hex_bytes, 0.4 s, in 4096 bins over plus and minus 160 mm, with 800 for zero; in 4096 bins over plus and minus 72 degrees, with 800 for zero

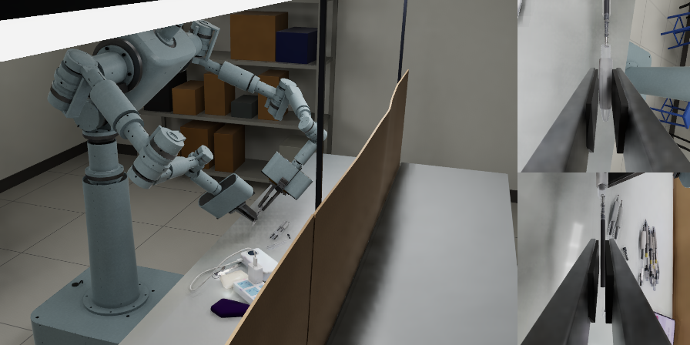R -20 788 1747, 62 68 39, 77 -63 -14, 4. L 14 792 1841, -63 76 -17, -78 -61 14, 11. Camera 867, 0 34 94, 100 0 0

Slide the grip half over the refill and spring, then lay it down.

800800800800800800FFE82680180E800800800F19
